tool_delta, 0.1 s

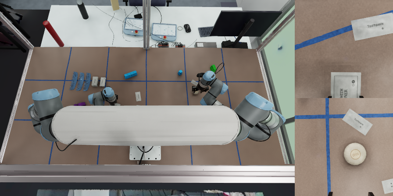R 459 1424 589, 0 100 0, 100 0 -4, 58. L -280 1519 498, 0 100 0, 36 0 93, 45. Camera 1564, 1 94 35, 100 -1 0

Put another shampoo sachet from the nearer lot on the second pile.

R500500500500500500499 L591576499500499553478
